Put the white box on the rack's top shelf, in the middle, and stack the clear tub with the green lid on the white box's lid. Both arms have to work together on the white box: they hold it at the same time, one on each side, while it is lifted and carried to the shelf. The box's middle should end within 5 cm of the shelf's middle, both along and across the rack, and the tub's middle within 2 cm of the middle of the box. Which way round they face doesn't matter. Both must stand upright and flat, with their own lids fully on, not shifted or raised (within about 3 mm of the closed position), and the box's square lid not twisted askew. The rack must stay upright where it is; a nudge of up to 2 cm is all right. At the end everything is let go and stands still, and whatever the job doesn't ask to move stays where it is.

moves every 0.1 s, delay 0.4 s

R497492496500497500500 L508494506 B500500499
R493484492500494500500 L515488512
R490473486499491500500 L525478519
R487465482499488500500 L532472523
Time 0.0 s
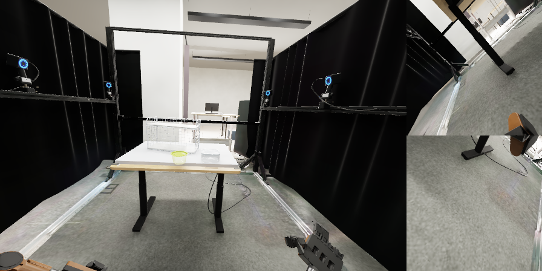C511 R631661402486567573401494487150e630636293 L377693381473539588596504528151e361641287 E500512

R486463481500487500500 L533469523
R486463481499487500500 L533468522502500500500
R487463481499487502500 L532467520502501501500
R487464482499487503500 L530466517
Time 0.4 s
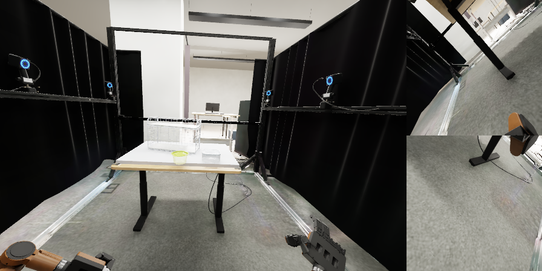C511 R627652398479568570403494476150e639636287 L385687387472540587596504529151e364640292 E500512

R488463481498488503500 L530465516502501501500
R488462481497489505500 L529466514
R490465482497490506500 L528465513502502502500
R491467483496490507500 L528464512502502502500
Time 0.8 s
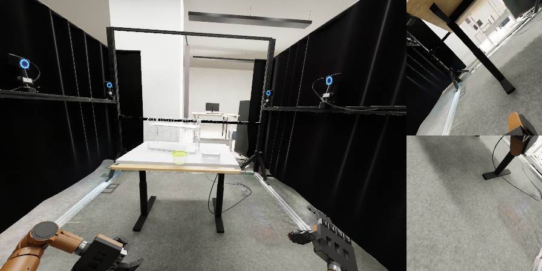C511 R620635390464568563410492457150e653632278 L398673395472539588596505528151e372638301 E500512

R493472486496492507500 L524467509502502502500
R495476489497494507500 L521471507502502502500
R495483492500496506500 L516477506502502502500
R501495496500500504500 L508489503e495496507
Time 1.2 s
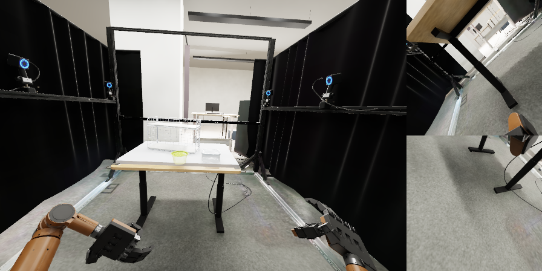C511 R615620382448568552420483443150e662628271 L411658401472536589596507527151e378634309 E500512

Re451512464 L502497501e492499502
Re464508475
R504501500
hold
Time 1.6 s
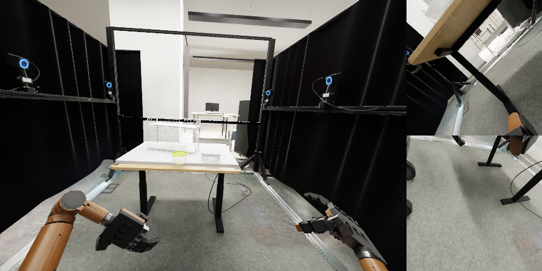C511 R612611377438564546426475437150e656630259 L419647404474534590596509525151e382630316 E500512

hold
hold
hold
hold
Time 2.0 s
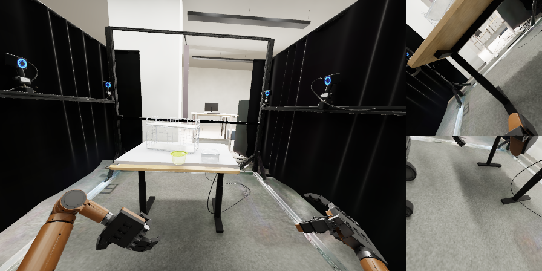C511 R613611377438564546426474437150e645633251 L419647404474533591597509524151e381630316 E500512

hold
hold
hold
hold
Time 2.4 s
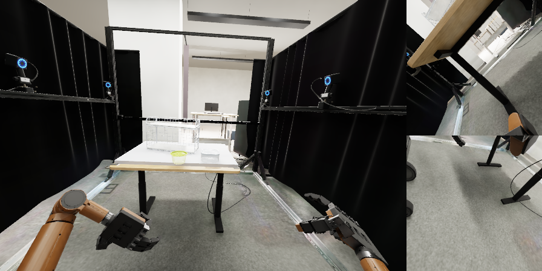C511 R613611377438564546426474438150e645633251 L419647404474533591597509524151e381630317 E500512

R496492496500498502500 L506489501501502503500
R497490495497497502500 L506489501501502503500
R498489493495496504500e503464485 L509485503502503503500e500473494
R499485494493496504500e515458493 L507488501501502502500e498470491
R499486494492497501500e515458495 L507486502501502502500e499470491
R497480492494496504500e514457492 L510482501501503504500e501467495
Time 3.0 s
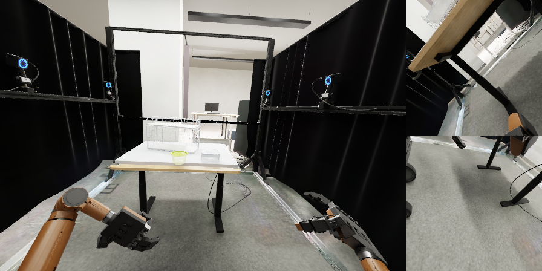C511 R612610377437562546428474436150e643632248 L420645404475532591597511523151e381629318 E500512

R496479491494495505500e515455490 L513478502502504504500e502466497
R496481492495495504500e514456491 L512478502502504504500e502466497
R499487495494497501500e514461498 L507486501502502502500e500471492
R499485494493497501500e515460500 L508485501502502503500e500471493
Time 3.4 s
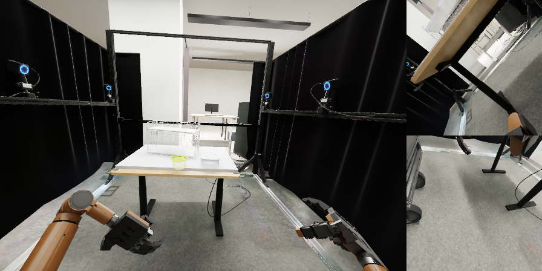C511 R611615374431560541432467434150e645631244 L424650405477529593597515520151e381630317 E500512

R494480493495496504500e514459496 L511480500501504505500e502467499
R494479492495496504500e512459495 L513475502502505505500e503465502
R494477491495495505500e512458494 L513474502503505505500e503465501
R494476491494495505500e511458494 L514473501503505505500e503465502
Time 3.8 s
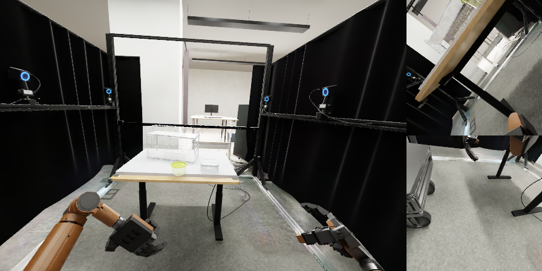C511 R609619372426558534438461432150e650627241 L428653406480525595597519516151e382630317 E500512

R494477492496495505500e510459495 L515472501502505505500e504464503
R497484495494498501500e507463500 L508483501501503503500e501469497
R496483495494498501500e506464500 L508482501502504503500e501469497
R491474493496495506500e509461498 L513474499503506505500e504465502
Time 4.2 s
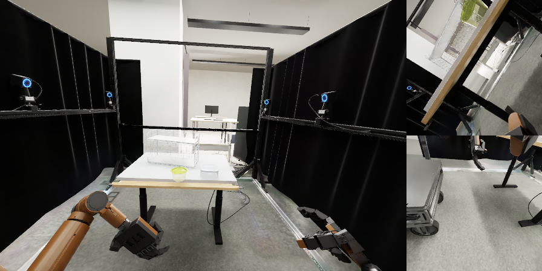C511 R606621369419552527447455428150e654624238 L434653406485520597596526509151e383628318 E500512

R491473492495495505500e509460498 L516468500503507506500e505462505
R491473493495496505500e508462499 L516469500503507506500e506461506
R490471493495496505500e509462501 L516467501503507506500e506461506
R489471493497495505500e510462503 L516466500503508506500e506460507
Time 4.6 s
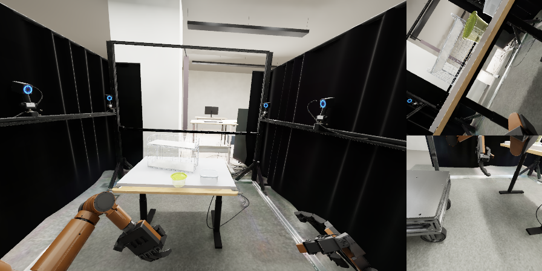C511 R603624366414547521454448428150e658621237 L439655406491516598595532504151e385627320 E500512

R494481496495497501500e505466503 L509479500502504503500e502468498
R493481497494498501500e500469502 L508480500502504504500e502468498
R488471495496497506500e501468502 L513471498503508506500e505463504
R487469495496496505500e503467504 L516465499504509506500e506461506
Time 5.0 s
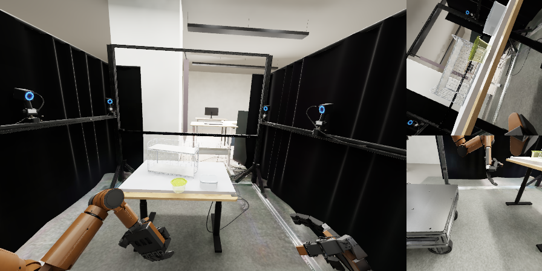C511 R599623363409538513466443426150e663618237 L446652406501511599591541495151e387623323 E500512

R487470496495496504500e504468506 L515467499504509507500e506460506
R486469497495497504500e503469508 L515467500504509507500e506460506
R486470498497497505500e503470509 L514467499504509506500e506460506
R492480498495499501500e501471506 L508480499502505503500e501469498
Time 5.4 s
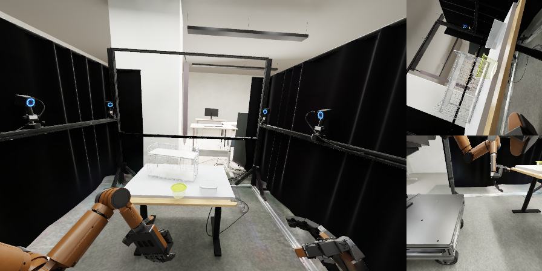C511 R595624361406532506474438427150e666617239 L451652406510507599587548488151e389621325 E500512

R492480499495499501500e498473505 L507482500502506504500e502469499
R488472500495498504500e497474507 L511474499504509506500
R487471500495498504500e498474509 L512469499504510506500
R487471501494498504500e499474511 L512471499504511507500e503461505
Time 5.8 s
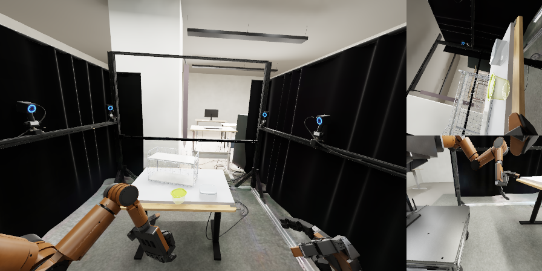C511 R590624360403525500482433428150e668617243 L457650405522503597580557480151e391617329 E500512

R488471502494499504500e499474512 L511472500505511507500
R489472502496499504500e498474511 L510473499505512506500
R494481501495500501500e498474507 L505483500503506503500
R494482502494500501500e496475507 L505484500503506504500e500472497
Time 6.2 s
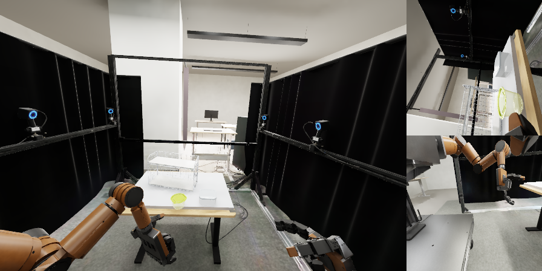C511 R585624361402518496490429431150e668619246 L461650405536501593571565472151e392615330 E500512

R491476503494500503500 L509479498504512506500
R491473505494500504500 L509475500505513506500
R491473506493500504500 L508476500506512506500
R491473507492500503500 L508477500506512505500
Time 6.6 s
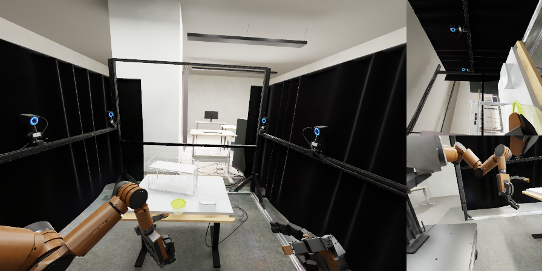C511 R581626362401512494494424435150e669620251 L465651405549498587561572467151e393612332 E500512

R491475509494500504500 L508477500506514505500
R495482504494501500500e494477510 L504486500504508503500
R495481505493501501500e492478509 L504486500504507503500
R492475510492501504500 L507481499506513505500
